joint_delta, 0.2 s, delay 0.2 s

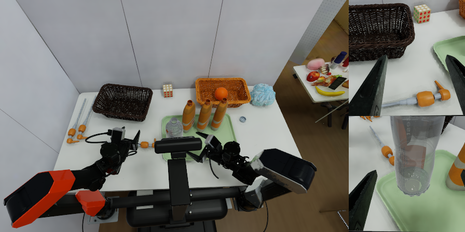R joints 47 87 -3 -77 7 -2, 204 -85 145, 58 80 -14, 81 -59 1, 93. L joints -49 71 -14 -49 32 -4, 257 180 177, 94 -26 -20, -27 -96 0, 66. Camera -131 -7 863, 56 0 -83, -4 -100 -2

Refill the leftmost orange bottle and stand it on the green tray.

done
